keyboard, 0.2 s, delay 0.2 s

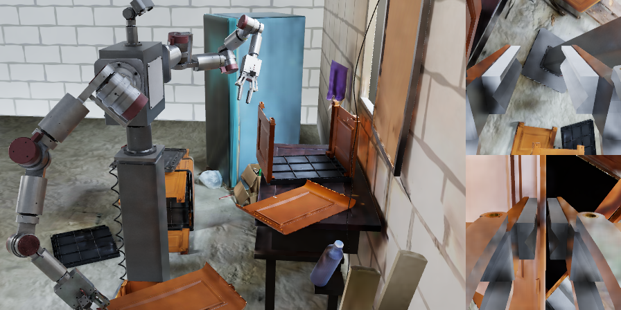R -372 972 1182, 57 82 9, -72 54 -43, 8. L 50 500 2111, -20 83 -51, -88 -39 -29, 33. Camera 851, 0 34 94, 100 0 0

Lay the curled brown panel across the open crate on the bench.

R> f12 x8
